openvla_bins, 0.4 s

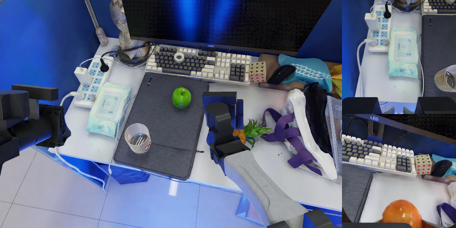R 191 -1 751, 32 -57 76, 93 3 -37, 62. L -295 57 611, 12 -20 97, 99 12 -10, 14. Camera 763, -2 -48 -88

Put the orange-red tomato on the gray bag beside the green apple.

60 149 125 125 106 86 73 128 128 128 128 128 128 48
